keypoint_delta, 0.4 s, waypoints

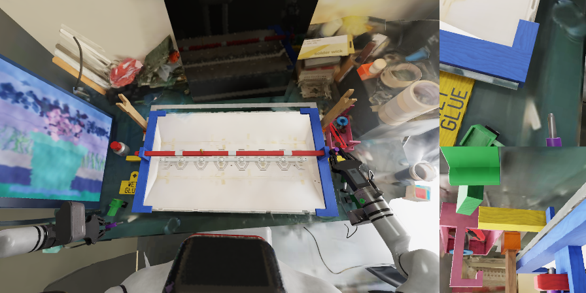R 360 609 194, -16 33 93, -98 1 -18, 23. L -442 670 -43, 17 98 7, 22 3 -97, 13. Camera 750, -6 94 35, 100 6 0

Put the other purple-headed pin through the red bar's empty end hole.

R517459467494496504472504488 L517378516470502534483498508
